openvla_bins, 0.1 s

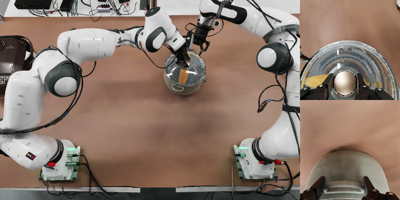R 270 -290 1125, -22 77 60, 90 39 -17, 74. L 204 -208 984, 55 43 71, -23 90 -36, 46. Camera 1060, -2 -36 -93

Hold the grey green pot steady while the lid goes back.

128 128 128 128 128 128 94 128 128 129 128 128 128 18
